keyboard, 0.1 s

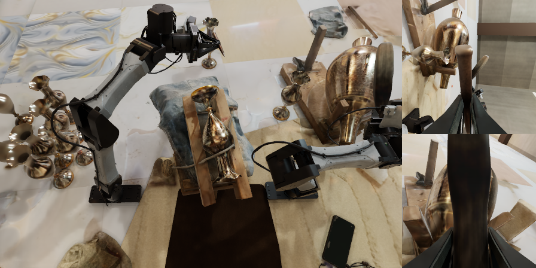R 577 586 386, 31 21 93, 91 -34 -23, 34. L 44 477 580, 96 19 21, 19 -98 4, 10. Camera 886, -1 88 47, 100 1 0

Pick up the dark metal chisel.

R> d9 f16 s20 e6 j2 x34 L> x10
